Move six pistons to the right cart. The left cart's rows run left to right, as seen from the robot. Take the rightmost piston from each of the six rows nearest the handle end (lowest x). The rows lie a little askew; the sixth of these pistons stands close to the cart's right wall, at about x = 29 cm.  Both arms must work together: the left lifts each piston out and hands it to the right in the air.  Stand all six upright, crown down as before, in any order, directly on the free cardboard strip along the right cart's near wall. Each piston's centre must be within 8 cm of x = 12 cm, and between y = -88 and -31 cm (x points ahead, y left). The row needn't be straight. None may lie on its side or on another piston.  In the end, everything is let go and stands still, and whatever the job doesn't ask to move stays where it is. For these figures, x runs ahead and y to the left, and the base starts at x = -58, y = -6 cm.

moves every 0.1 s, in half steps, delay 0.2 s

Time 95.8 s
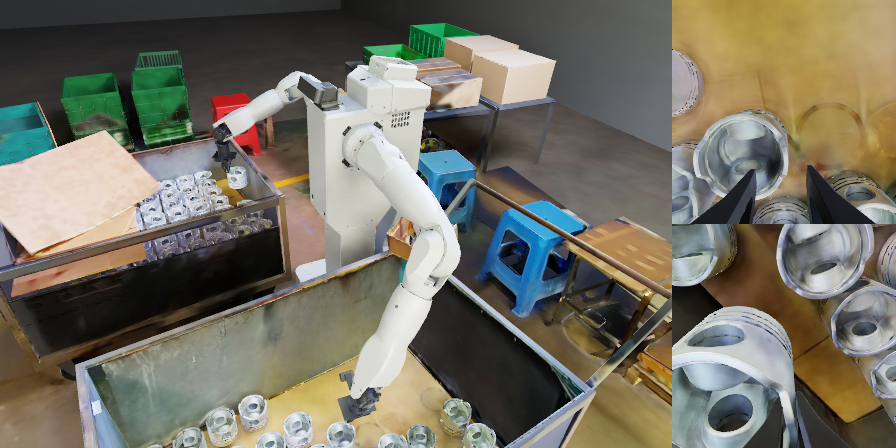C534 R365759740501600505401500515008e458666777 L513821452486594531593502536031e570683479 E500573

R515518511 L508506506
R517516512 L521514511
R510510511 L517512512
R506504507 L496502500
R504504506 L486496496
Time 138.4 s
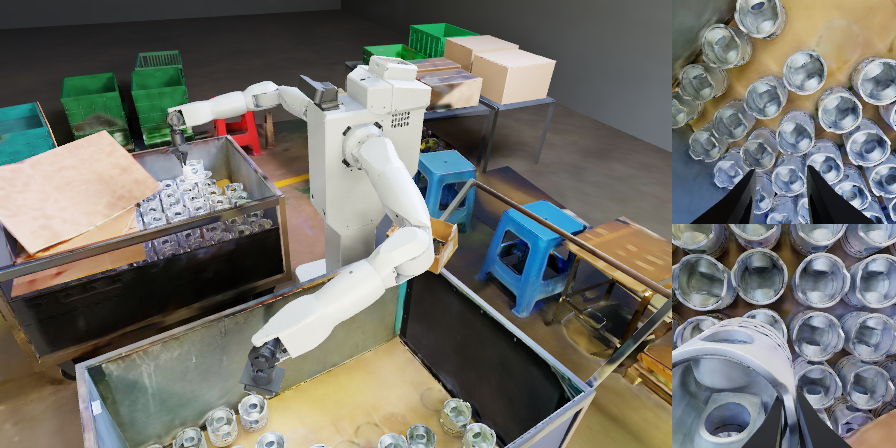C534 R326734707508597477414495449009e423671756 L451765430486598515597516484031e548681474 E500573

R535532661511498500491 L479602600515504485500e458562512
R540532661511500500491 L477608603515504485500e454564515
R542538660513500499491 L477616608514506487500
R545542659513498499491 L475614603512504488500
R546556646511498500491 L473606582508502491500
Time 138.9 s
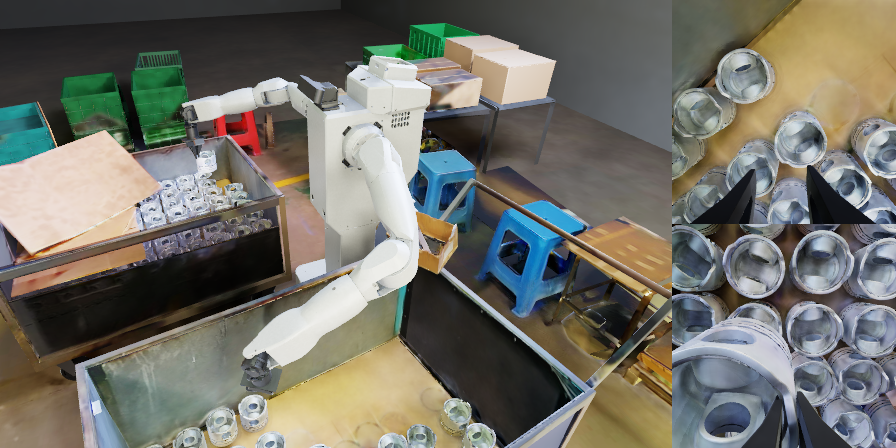C534 R332739741507598484416497446009e435670765 L448789452499596529598506482031e539693476 E500573

R549568639510500498491 L474606571507502494500
R545580609510500498491 L480596552506502496500
R538586579508500497491 L489588541504502495500
R528572542504500495491 L495566522
R520556524504500495491 L497548512
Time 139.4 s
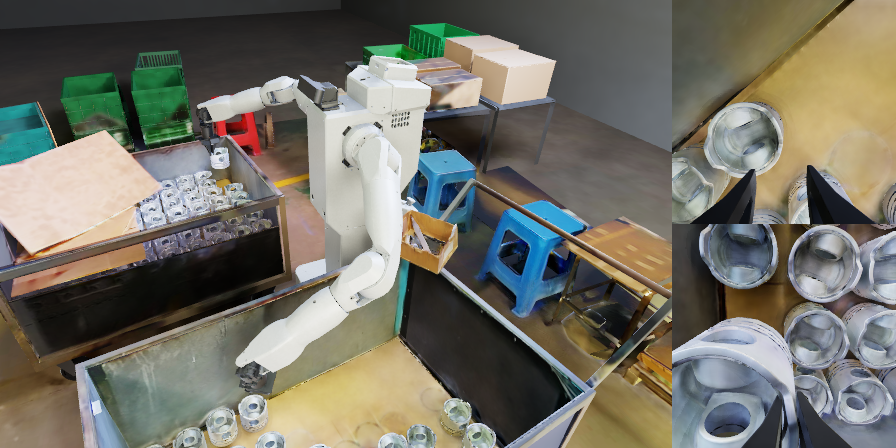C534 R341752771505599490417499444009e442670770 L442813468505594535598502481031e527706481 E500573

R512532512 L500526504
R508520508 L502512501
R511512511504500495491
R512512514504500495491
R512510518506500496491
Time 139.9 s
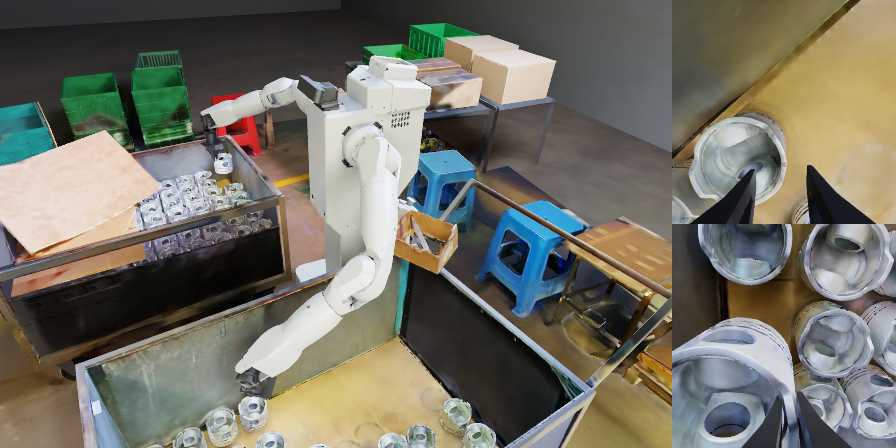C534 R342759773505599489417498444009e443671770 L441821471507593535598500480031e523711484 E500573

R513510516506500496491
R512510514
R508508508
R504506506
R503502503
